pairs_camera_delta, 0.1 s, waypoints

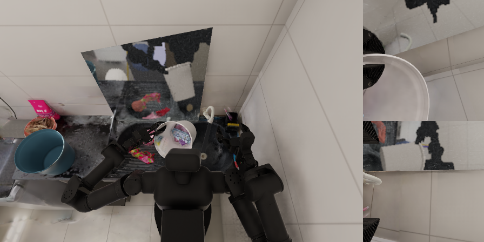R 238 17 915, -13 -70 70, 99 -12 7, 105. L -108 26 1110, 82 -48 31, 54 82 -17, 15. Camera 1275, 0 -50 -87

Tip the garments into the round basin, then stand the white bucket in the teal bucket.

L: position x=+34 y=+9 z=+3 rotation rx=+2.6 ry=+1.2 rz=+3.3 grip=-15
